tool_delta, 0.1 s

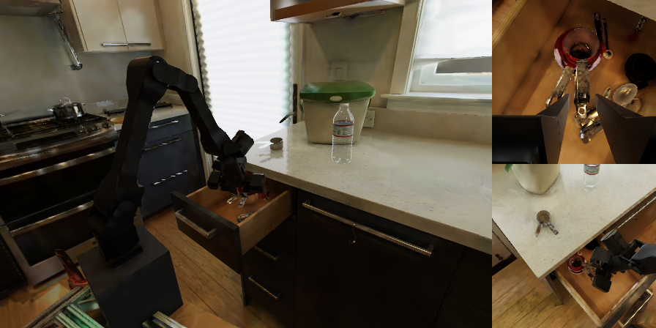R -48 423 720, 15 88 45, 96 -1 -29, 32. Camera 351, -3 40 92, 100 7 0

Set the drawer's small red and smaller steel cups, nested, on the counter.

R495501517500500501501
